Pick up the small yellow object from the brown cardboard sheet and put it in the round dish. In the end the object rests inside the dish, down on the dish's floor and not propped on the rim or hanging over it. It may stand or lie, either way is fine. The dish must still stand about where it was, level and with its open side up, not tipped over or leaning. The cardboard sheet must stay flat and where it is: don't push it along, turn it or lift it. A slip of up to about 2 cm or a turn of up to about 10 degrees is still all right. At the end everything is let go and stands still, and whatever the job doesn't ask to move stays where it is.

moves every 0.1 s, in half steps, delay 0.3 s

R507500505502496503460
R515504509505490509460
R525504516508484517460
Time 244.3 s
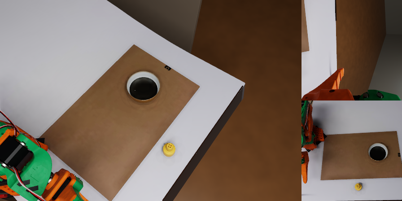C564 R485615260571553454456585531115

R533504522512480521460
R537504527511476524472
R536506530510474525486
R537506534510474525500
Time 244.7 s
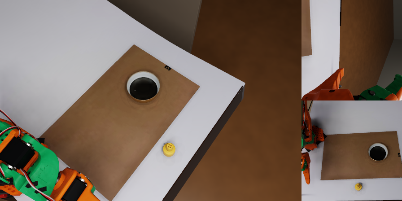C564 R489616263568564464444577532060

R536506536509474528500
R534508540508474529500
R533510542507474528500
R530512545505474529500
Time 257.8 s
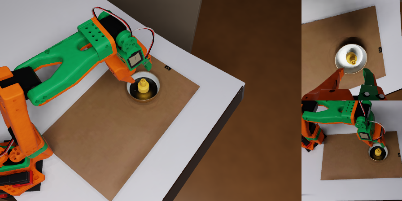C564 R494615324516598513422521441031

R491492492505500493500
R498498497
hold
hold
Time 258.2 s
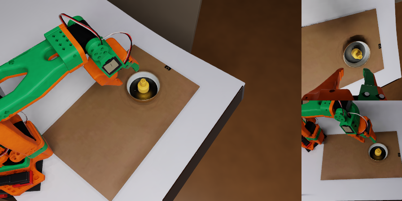C564 R490612321523596518424529442031

hold
hold
hold
hold
hold
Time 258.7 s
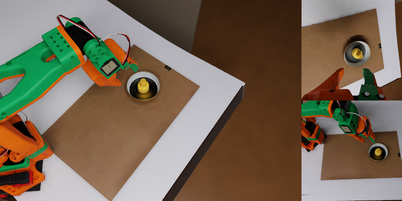C564 R490612321523596518424530442031

hold
hold
hold
hold
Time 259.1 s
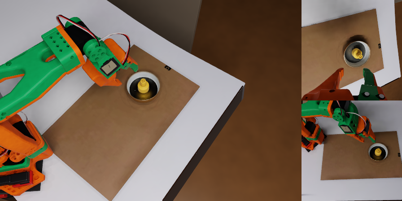C564 R490612321524595518424530442031

hold
hold
hold
hold
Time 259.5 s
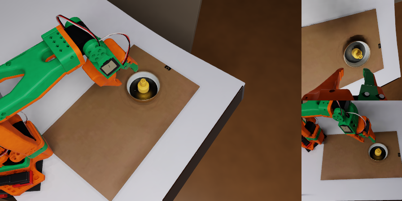C564 R490612321524595518424530442031

done
